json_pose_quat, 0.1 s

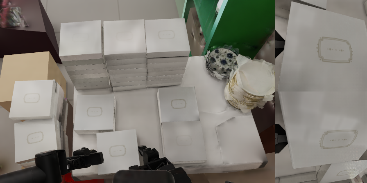R 304 9 78, 61 47 -64, 71 5 71, 0. L 268 232 81, 41 -32 -85, -91 -24 -35, 0. Camera 43 5 1232, 44 3 -90, 5 -100 -1
{"right": {"position": [0.304, 0.009, 0.078], "rotation": [0.107, 0.553, 0.718, 0.409], "gripper": 0.000}, "left": {"position": [0.268, 0.232, 0.081], "rotation": [0.008, -0.740, 0.615, -0.272], "gripper": 0.000}}

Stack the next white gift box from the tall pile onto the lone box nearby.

{"right": {"position": [0.304, 0.019, 0.077], "rotation": [0.097, 0.548, 0.717, 0.419]}, "left": {"position": [0.273, 0.224, 0.079], "rotation": [0.000, -0.736, 0.615, -0.282]}}
